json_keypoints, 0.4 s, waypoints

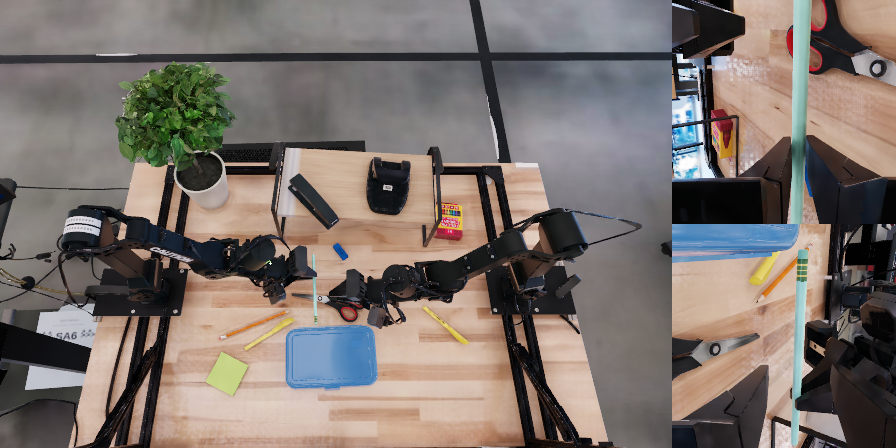R -36 -3 112, 2 89 -46, 0 46 89, 32. L 23 63 89, 3 -84 -55, -6 55 -84, 6. Camera -291 14 1051, 42 -1 -91, -1 -100 1
{"right": {"points": [-38.4, -110.2, 166.6, -36.1, -15.2, 88.8, -36.0, 8.3, 134.8]}, "left": {"points": [19.7, 163.7, 154.8, 22.1, 70.5, 78.1, 23.8, 56.2, 100.0]}}

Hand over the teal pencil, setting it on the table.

{"right": {"points": [-37.8, -109.8, 167.5, -36.0, -15.0, 89.6, -35.8, 8.7, 135.7]}, "left": {"points": [17.4, 156.4, 154.4, 19.0, 59.0, 83.6, 19.8, 48.6, 100.7]}}
